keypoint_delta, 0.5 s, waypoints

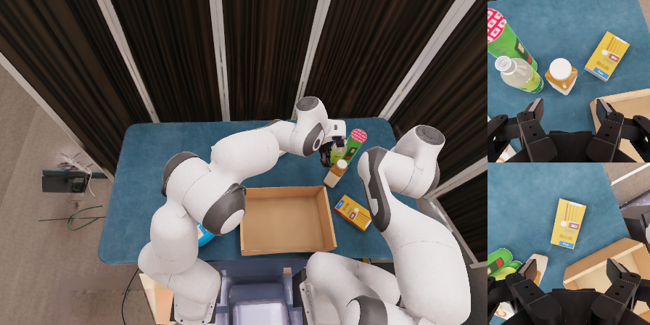R 454 903 382, 0 100 0, -45 0 -89, 85. L 326 956 531, 42 90 -7, -14 -1 -99, 66. Camera 1205, -1 88 47, 100 1 0

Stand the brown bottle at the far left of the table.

R500500500 L545515512508497494510496502
